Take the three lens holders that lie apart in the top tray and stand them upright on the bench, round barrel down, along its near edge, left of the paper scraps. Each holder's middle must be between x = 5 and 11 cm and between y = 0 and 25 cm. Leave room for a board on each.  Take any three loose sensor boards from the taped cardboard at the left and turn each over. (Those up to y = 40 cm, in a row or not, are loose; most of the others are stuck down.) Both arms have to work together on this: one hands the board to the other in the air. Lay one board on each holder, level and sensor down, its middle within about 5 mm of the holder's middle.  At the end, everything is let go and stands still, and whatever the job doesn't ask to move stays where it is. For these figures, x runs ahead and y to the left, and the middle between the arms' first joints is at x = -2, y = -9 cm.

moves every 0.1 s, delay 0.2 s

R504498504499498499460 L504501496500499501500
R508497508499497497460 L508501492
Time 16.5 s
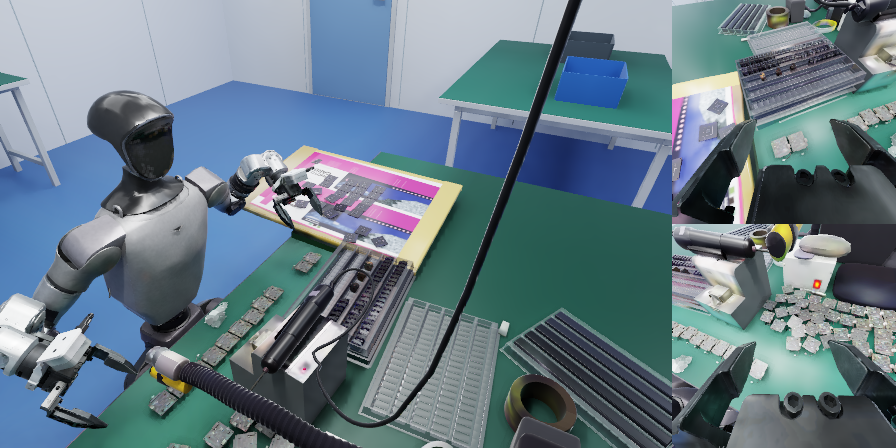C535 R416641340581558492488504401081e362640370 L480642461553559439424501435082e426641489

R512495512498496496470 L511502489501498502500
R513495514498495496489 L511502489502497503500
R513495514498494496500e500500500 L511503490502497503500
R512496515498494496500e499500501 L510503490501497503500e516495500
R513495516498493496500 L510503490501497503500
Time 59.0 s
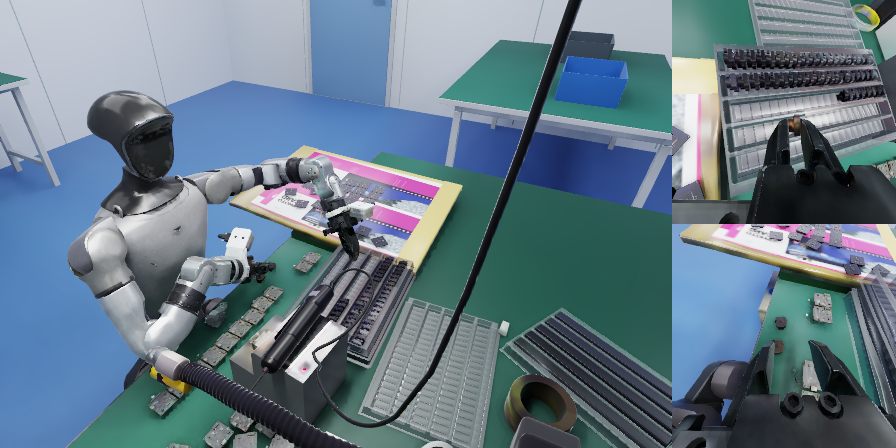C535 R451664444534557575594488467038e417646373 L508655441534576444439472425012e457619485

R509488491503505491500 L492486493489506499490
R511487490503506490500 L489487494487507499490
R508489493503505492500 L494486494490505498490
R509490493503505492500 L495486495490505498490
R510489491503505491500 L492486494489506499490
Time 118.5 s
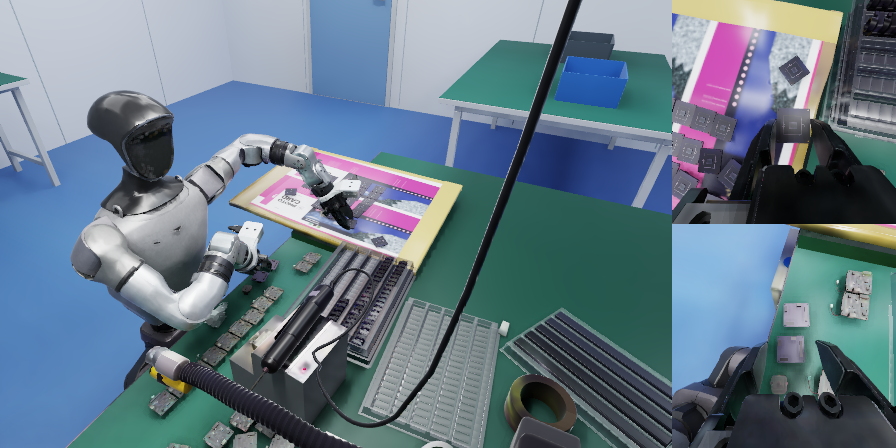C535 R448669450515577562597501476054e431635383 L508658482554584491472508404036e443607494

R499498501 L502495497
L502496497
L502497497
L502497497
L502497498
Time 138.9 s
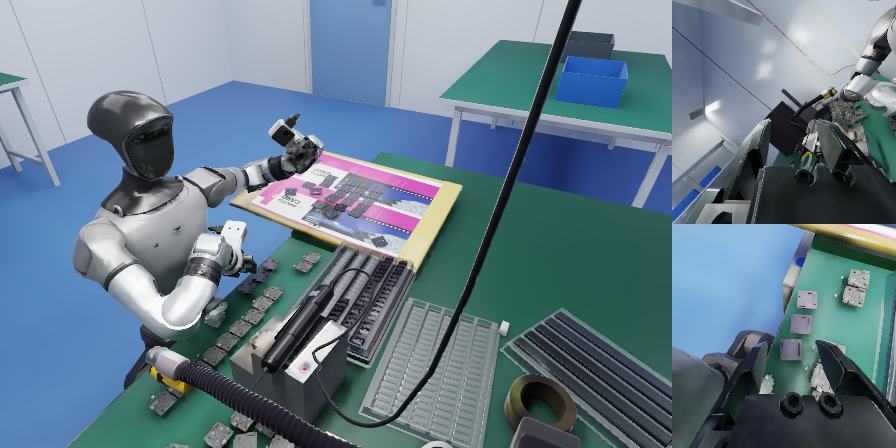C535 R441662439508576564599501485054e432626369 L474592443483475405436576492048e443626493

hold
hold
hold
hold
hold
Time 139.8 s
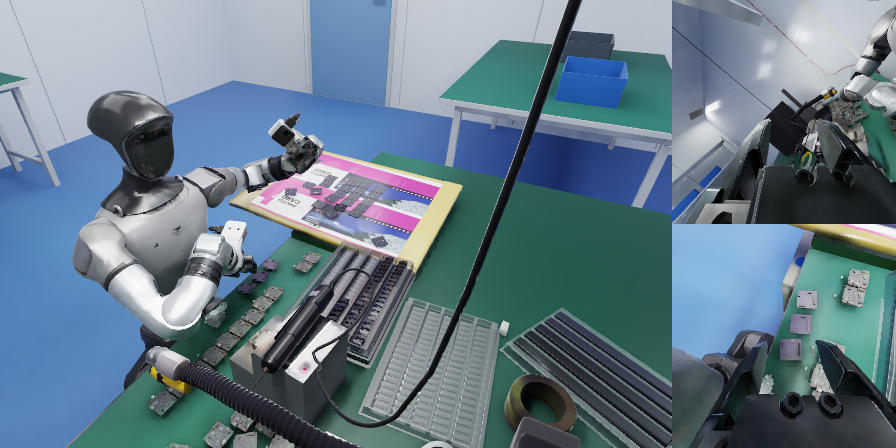C535 R441662439509576564599501485054e432626369 L474592443483475405436576492048e443626493

done
